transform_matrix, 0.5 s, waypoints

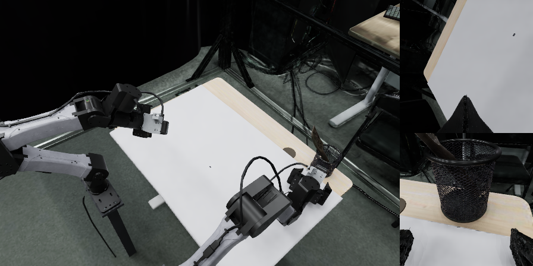R 627 -208 49, 93 22 -31, 23 -97 -1, 93. L 259 186 241, 79 -10 -61, -57 -48 -66, 0. Camera -49 -412 953, 40 52 -75, 79 -61 0
right matrix: 0.299 0.231 0.926 0.627 0.065 -0.973 0.222 -0.208 0.952 -0.006 -0.306 0.049; gripper: 0.093
left matrix: 0.231 -0.573 0.786 0.259 -0.870 -0.483 -0.096 0.186 0.434 -0.662 -0.610 0.241; gripper: 0.000

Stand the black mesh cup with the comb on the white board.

right matrix: 0.255 0.231 0.939 0.636 0.066 -0.973 0.221 -0.205 0.965 0.006 -0.264 0.065; gripper: 0.094
left matrix: 0.166 -0.582 0.796 0.264 -0.874 -0.461 -0.155 0.175 0.458 -0.670 -0.585 0.254
